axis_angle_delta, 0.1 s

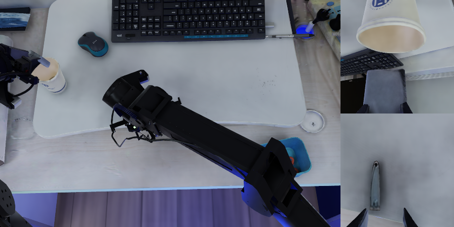R 373 120 31, 42 10 -90, 31 -95 3, 34. L 475 372 159, 62 -42 -66, 55 83 -1, 29. Camera 2 1 864, 41 7 -91, -1 -100 -8

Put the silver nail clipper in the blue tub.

right position: 0.3 1.1 0.6; rotation: 0.65 -0.44 -0.62 2.3; gripper: 3.4
left position: 0.2 0.5 -1.0; rotation: 0.20 0.65 0.73 2.2; gripper: 0.0
